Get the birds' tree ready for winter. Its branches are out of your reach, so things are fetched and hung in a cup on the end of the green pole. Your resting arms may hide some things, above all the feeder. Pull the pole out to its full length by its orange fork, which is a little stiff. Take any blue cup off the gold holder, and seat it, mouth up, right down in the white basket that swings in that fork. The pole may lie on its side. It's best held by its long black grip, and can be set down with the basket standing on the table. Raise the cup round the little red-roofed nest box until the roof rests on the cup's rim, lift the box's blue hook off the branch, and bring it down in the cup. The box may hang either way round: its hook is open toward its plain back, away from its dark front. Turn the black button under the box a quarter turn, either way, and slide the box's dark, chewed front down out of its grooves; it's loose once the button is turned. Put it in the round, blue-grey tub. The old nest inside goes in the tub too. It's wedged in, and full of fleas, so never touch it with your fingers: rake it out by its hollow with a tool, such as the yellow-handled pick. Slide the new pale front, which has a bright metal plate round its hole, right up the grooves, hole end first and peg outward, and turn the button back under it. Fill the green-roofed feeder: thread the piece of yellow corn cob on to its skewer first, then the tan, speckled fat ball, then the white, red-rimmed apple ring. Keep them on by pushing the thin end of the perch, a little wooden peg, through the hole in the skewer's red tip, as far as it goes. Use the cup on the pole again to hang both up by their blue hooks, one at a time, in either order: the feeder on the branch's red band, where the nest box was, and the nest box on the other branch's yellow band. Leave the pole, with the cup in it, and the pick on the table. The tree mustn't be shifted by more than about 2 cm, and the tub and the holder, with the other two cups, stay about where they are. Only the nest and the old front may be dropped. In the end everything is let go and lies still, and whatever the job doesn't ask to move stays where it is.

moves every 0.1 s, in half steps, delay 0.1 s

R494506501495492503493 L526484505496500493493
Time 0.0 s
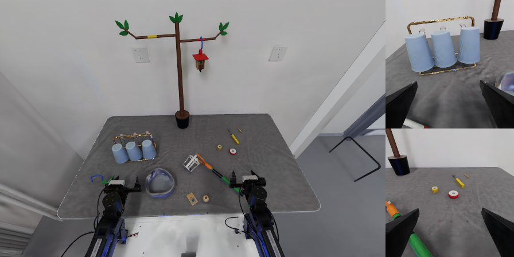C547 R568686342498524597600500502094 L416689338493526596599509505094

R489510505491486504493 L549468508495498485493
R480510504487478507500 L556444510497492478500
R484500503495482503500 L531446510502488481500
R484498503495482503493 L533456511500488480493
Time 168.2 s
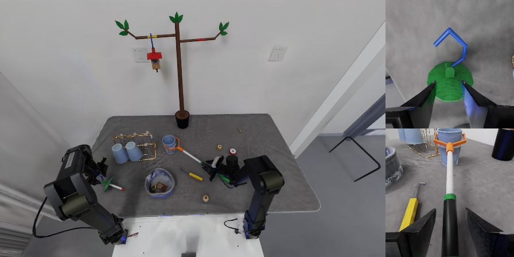C547 R520706364422539549553499585046 L379698335499600500523500597038

R559474481492506493500 L491552506
R557470498487508488500 L491552504
R538482504488508490500 L493534504
R531492520483510487500 L497514503501500504461
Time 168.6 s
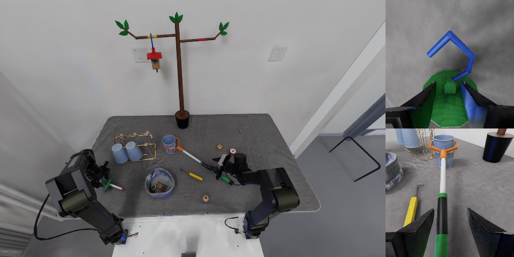C547 R529697363425541552556498583049 L378707335498600500522500597038

R533494540478516484500 L498502502501500504461
R535488546482518483500 L500502500500500502474
R539504547479520480506 L502502500500500500484
R542514552475522479506 L502502500500500500484
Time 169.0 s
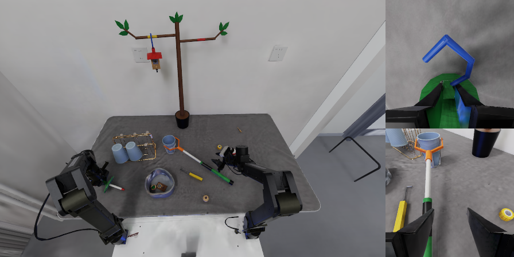C547 R534693371432551553562501579050 L377708336497600501522500597016

R538514543480518482500 L502502500500500500484
R538520541480518482500
R542524550479520480500
R536520543484518481500
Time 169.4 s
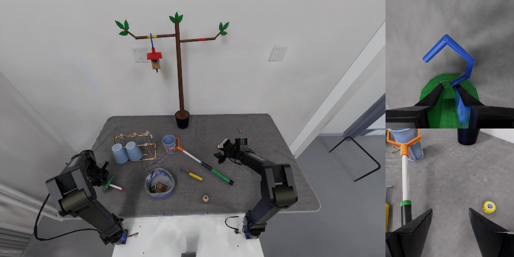C547 R539694381443563553570502571054 L377708336496600501522500597016

R538528541482520482500
R538536545480520482500
R538536543480518484500
R531538530483516487500
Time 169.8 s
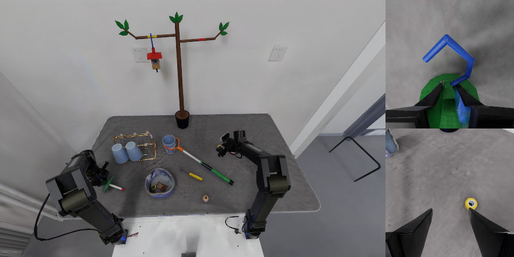C547 R545697390455572553577501564054 L377708336496600501522500598016

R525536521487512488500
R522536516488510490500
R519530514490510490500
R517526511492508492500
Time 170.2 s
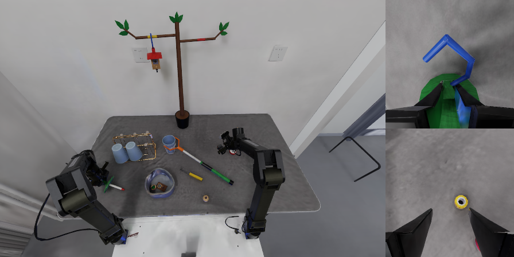C547 R548701395462577551580500560054 L377708336496600501522500598016

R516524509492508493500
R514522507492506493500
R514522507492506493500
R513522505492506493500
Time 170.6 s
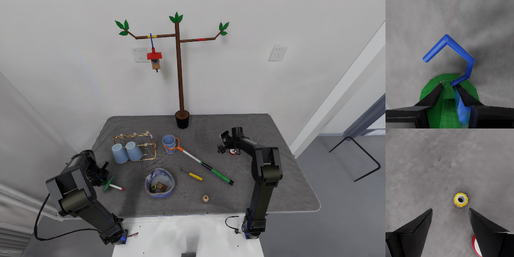C547 R550704398465579550582500558054 L377708336496600501522500598016

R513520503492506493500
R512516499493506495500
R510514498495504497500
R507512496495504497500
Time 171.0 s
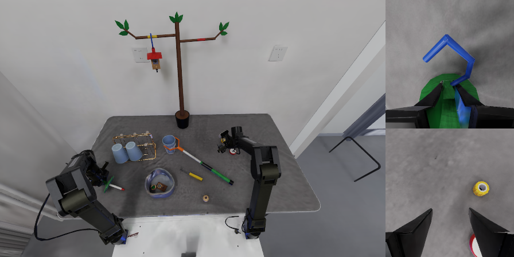C547 R550705399467581549583499556054 L377708336496600501522500598016

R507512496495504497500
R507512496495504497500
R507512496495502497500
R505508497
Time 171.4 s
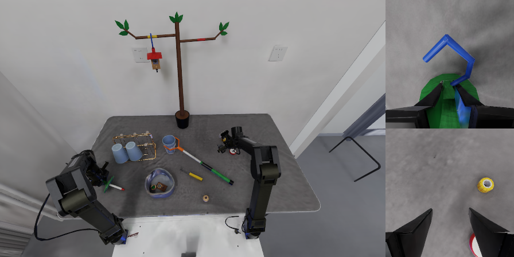C547 R551706399468581549583500556054 L377708336496600501522500598016

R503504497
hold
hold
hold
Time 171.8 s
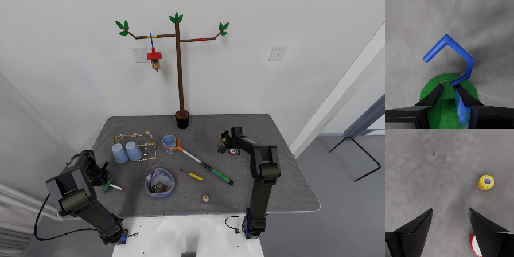C547 R551706398469582548583500555054 L377708336496600501522500598016

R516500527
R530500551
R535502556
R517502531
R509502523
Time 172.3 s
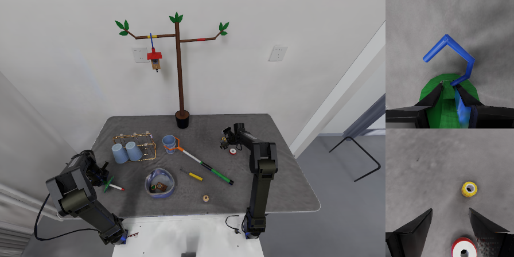C547 R557707407470582549584499554054 L377708336496600501522500598016

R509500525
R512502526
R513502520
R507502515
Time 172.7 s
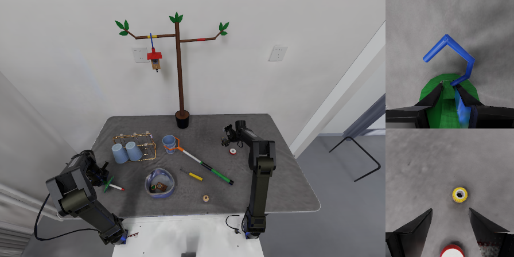C547 R560707412470582548584499554054 L377708336496600501522500598016

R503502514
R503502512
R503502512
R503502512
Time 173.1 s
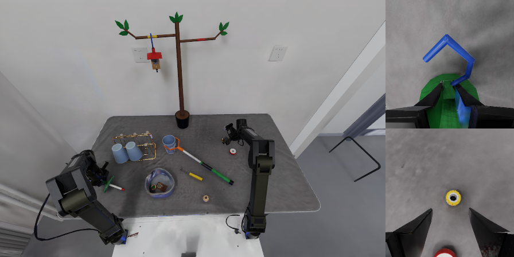C547 R561707415470582548584499554054 L377708336496600501522500598016

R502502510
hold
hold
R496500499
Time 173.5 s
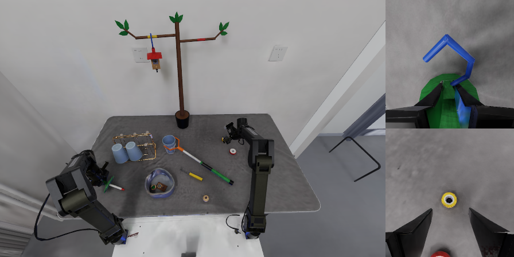C547 R562707417470582548584499554054 L377708336496600501522500598016

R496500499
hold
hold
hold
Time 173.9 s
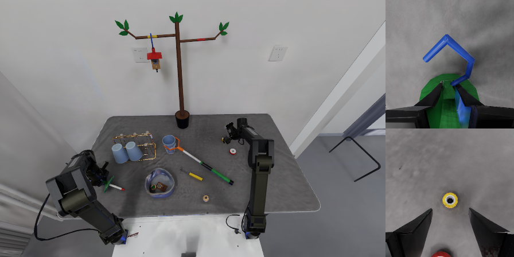C547 R562707417469582548584500555054 L377708336496600501522500598016

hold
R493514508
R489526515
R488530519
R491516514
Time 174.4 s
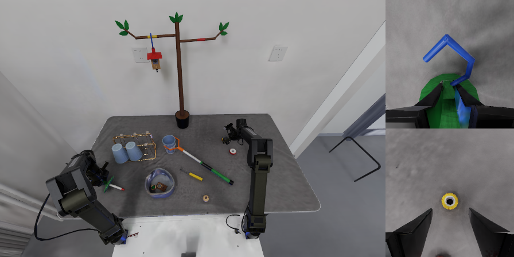C547 R561710418468582547583501555054 L377708336496600501522500598016

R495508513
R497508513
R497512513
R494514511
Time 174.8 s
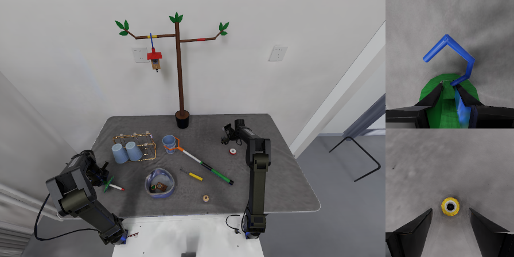C547 R560713420468582547583501556054 L377708336496600501522500598016

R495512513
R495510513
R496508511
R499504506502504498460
